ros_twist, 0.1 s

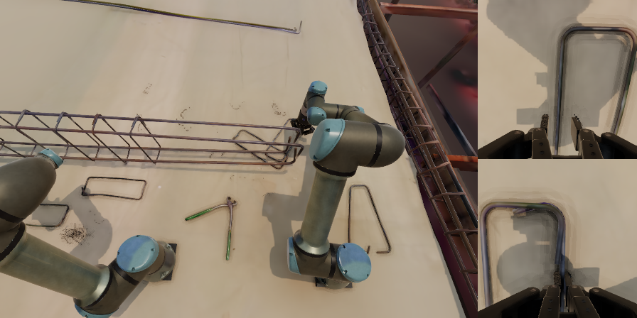R 646 -277 7, -9 5 -99, -51 -86 0, 6. L 216 913 51, 0 14 -99, -100 -2 0, 30. Camera -108 21 1030, 50 1 -86, 4 -100 1

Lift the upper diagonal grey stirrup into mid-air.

right_twist: {linear: {x: -0.007, y: -0.013, z: 0.058}, angular: {x: -0.16, y: -0.27, z: 0.00}}
right_gripper: {position: 0.000}
left_twist: {linear: {x: 0.000, y: 0.000, z: 0.000}, angular: {x: 0.00, y: 0.00, z: 0.00}}
left_gripper: {position: 0.030}
